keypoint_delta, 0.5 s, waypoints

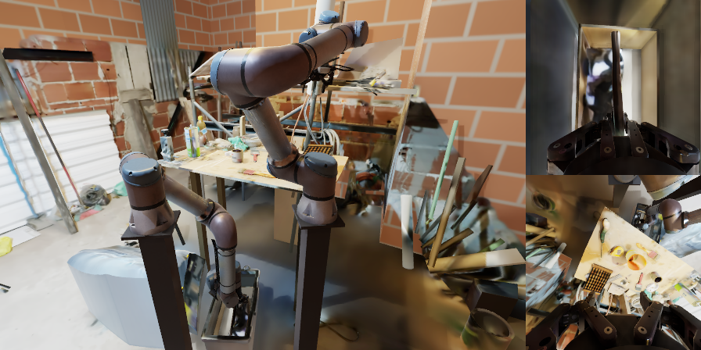R 227 102 1209, -6 88 48, -100 -3 -8, 87. L -171 1323 1088, -1 100 0, -100 -1 10, 27. Camera 1443, 0 39 92, 100 1 0

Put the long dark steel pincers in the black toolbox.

L498542500528501497474500502
